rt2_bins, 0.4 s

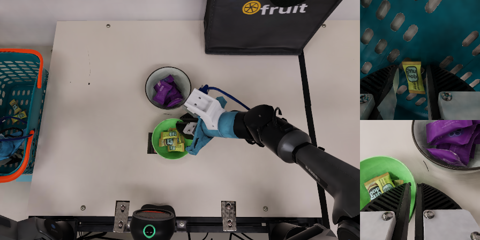R 286 -27 194, 22 64 -74, 85 -49 -17, 6. L 230 497 18, 1 2 -100, 64 -77 -1, 33. Camera 109 -25 847, 27 1 -96, 0 -100 -1

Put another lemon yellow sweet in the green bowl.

0 128 128 128 128 128 128 255 128 128 128 128 129 128 177
